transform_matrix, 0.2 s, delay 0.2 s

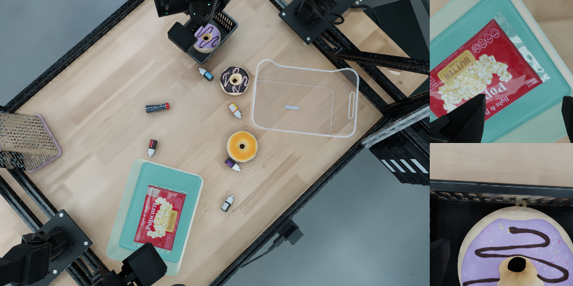R 165 -198 57, 18 -1 -98, 14 -99 3, 79. L -171 294 173, -7 -5 -100, 11 99 -6, 41. Camera -127 25 699, 6 -6 -100, -68 -73 1
right matrix: 0.973 0.142 0.182 0.165 0.146 -0.989 -0.005 -0.198 0.180 0.032 -0.983 0.057; gripper: 0.079
left matrix: -0.991 0.112 -0.072 -0.171 0.115 0.992 -0.052 0.294 0.065 -0.059 -0.996 0.173; gripper: 0.041

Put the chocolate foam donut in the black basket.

right matrix: 0.970 0.175 0.166 0.153 0.177 -0.984 0.001 -0.192 0.163 0.029 -0.986 0.068; gripper: 0.080
left matrix: -0.991 0.112 -0.072 -0.171 0.116 0.992 -0.052 0.294 0.065 -0.059 -0.996 0.173; gripper: 0.042
